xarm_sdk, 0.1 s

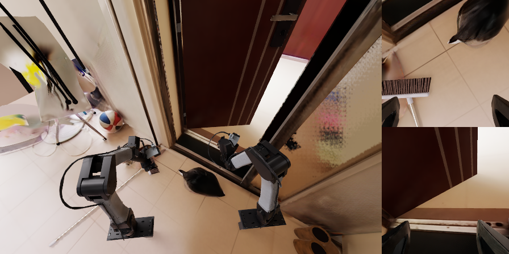R 434 -243 441, 87 -34 -36, -44 -87 -21, 68. L 348 244 395, 25 -42 -87, -91 -41 -6, 91. Camera -91 27 1242, 63 -3 -78, -7 -100 -1
right.set_servo_cartesian([433.5, -243.1, 441.3, -149.2, -65.5, -55.0])
right.set_gripper_position(590)
left.set_servo_cartesian([347.8, 244.5, 395.0, -176.1, -28.9, -67.4])
left.set_gripper_position(790)

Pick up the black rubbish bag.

right.set_servo_cartesian([433.5, -243.3, 441.2, -149.3, -65.5, -54.9])
right.set_gripper_position(595)
left.set_servo_cartesian([359.7, 222.2, 366.5, -174.5, -30.1, -79.0])
left.set_gripper_position(769)
